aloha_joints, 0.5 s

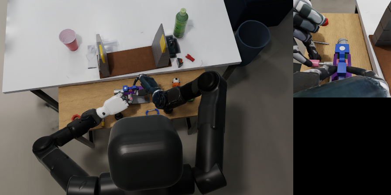R joints -87 -28 115 -15 80 11 -62, 447 19 110, 3 83 -56, 100 -1 4, 12, tips -19 99 155, -24 137 168, -25 101 110, -42 106 103, -57 111 98. L joints -37 43 -66 -3 80 10 31, 388 38 88, 46 -63 -62, -8 -73 68, 13, tips 7 97 163, 3 128 176, 26 102 112, 42 102 104, 58 110 101. Camera 7 -12 1219, 32 -2 -95, -11 -99 -1
[-0.645, 0.751, -1.152, -0.059, 1.396, 0.180, 0.545, 0.17, 0.007, 0.097, 0.163, 0.003, 0.128, 0.176, 0.026, 0.102, 0.112, 0.042, 0.102, 0.104, 0.058, 0.110, 0.101, -1.520, -0.494, 2.011, -0.255, 1.402, 0.188, -1.082, 0.16, -0.019, 0.099, 0.155, -0.024, 0.137, 0.168, -0.025, 0.101, 0.110, -0.042, 0.106, 0.103, -0.057, 0.111, 0.098]

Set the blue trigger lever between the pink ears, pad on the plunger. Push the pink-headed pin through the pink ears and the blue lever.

[-0.645, 0.751, -1.152, -0.059, 1.396, 0.180, 0.545, 0.00, 0.007, 0.097, 0.163, 0.003, 0.128, 0.176, 0.026, 0.102, 0.112, 0.042, 0.102, 0.104, 0.058, 0.110, 0.101, -1.501, -0.477, 2.024, -0.229, 1.389, 0.180, -1.084, 0.00, -0.019, 0.099, 0.155, -0.024, 0.137, 0.168, -0.025, 0.101, 0.110, -0.042, 0.106, 0.103, -0.057, 0.111, 0.098]
